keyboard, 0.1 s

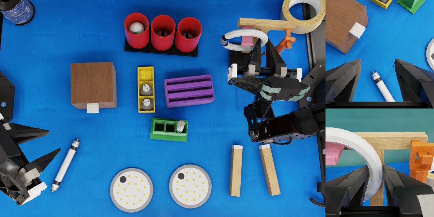R 253 613 261, 6 -3 100, 100 -1 -6, 14. L -193 560 32, 57 71 41, 58 0 -82, 36. Camera 757, 4 98 17, 100 -4 0

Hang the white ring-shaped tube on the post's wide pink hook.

R> f1 j1 x14
